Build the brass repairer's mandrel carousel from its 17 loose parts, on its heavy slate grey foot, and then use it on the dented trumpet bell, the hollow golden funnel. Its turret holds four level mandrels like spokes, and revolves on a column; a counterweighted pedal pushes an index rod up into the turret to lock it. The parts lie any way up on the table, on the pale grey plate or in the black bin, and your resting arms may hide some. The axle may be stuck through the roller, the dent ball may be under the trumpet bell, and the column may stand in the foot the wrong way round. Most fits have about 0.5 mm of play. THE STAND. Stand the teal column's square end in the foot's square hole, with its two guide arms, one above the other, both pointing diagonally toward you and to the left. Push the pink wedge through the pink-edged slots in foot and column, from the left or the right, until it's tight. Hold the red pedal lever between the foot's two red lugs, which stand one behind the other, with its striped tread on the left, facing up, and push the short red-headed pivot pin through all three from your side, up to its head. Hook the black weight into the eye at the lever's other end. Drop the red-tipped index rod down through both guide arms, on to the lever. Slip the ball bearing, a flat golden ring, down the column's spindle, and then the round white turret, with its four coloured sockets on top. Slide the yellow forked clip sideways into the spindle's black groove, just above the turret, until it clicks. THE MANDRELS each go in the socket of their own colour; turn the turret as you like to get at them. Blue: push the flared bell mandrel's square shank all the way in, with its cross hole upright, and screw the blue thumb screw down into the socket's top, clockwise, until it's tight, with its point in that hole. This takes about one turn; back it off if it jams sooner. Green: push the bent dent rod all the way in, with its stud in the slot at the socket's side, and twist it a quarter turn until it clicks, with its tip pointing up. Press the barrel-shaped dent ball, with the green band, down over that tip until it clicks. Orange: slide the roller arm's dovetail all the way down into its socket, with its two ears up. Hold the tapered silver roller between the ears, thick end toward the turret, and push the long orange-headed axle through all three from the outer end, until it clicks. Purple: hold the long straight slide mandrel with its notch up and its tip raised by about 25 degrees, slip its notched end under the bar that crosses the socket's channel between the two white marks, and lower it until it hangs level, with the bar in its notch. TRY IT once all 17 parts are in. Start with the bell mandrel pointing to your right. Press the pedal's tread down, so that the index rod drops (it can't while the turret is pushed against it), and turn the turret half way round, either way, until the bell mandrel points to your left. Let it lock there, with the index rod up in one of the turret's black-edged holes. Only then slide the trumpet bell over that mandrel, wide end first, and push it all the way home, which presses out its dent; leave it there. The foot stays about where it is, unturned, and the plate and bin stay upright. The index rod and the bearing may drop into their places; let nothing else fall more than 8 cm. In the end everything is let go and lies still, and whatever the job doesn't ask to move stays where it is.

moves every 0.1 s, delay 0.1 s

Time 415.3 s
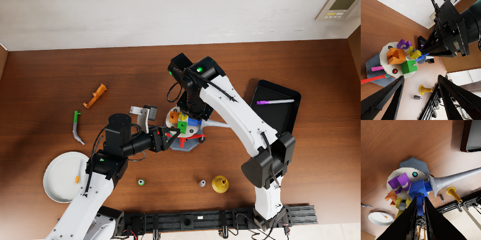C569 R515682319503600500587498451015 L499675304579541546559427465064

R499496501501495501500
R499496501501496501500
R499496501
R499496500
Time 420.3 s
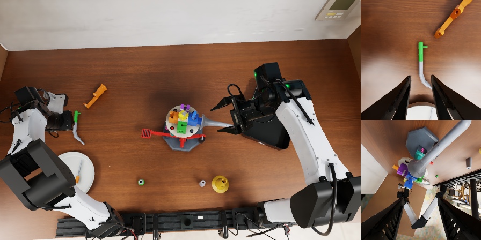C569 R529672311428569497532531410064 L399711324499596529599498511039

R500504499 L500509498
R500504500 L500509498
R500504500 L500508499
R500503501 L501505500
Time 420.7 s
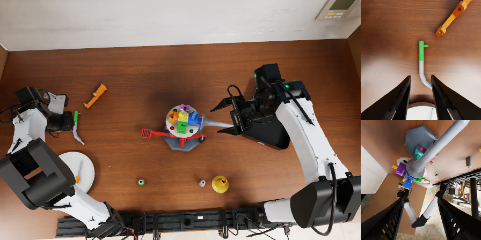C569 R529672310427568496532530410064 L398713324498596528599498511039

R500503501 L501502500
hold
hold
hold
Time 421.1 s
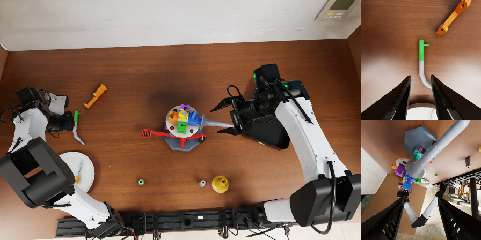C569 R529673311427568496532529410064 L398713324498596527599499511039

hold
L500510503
L500518505
L502522502
L504523499498500498500
L503519499
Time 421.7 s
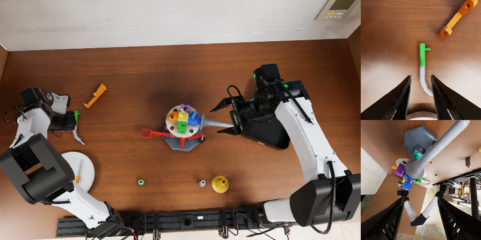C569 R529673311427568496532529410064 L398718326497596529599500510039

L502516500
L503514499498500499500
L503510498
L503510498
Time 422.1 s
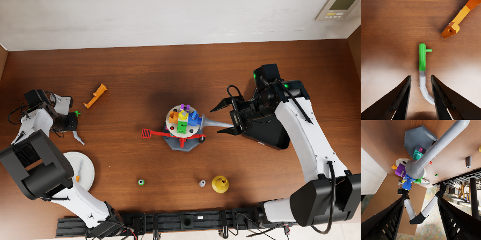C569 R529673311427568496532529410064 L398722327498596529600500510039

L502510498
L502512498
L503513498
L503510497
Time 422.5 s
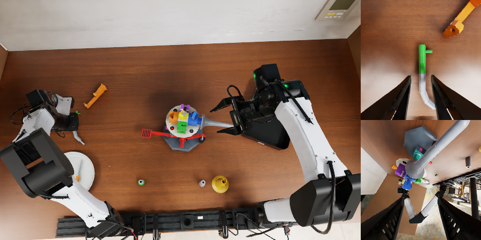C569 R529673311427568496532529410064 L398724328497596529600500509039

L503507497
L502504497
L502504497
L502504497
L502504497
L501503497
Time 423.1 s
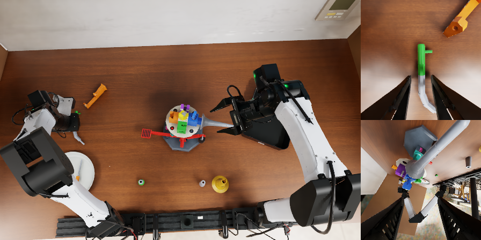C569 R529673311427568496532529410064 L398725328498596528600500509038

L501502498
hold
L501501499500501500462
L500501499500501500462
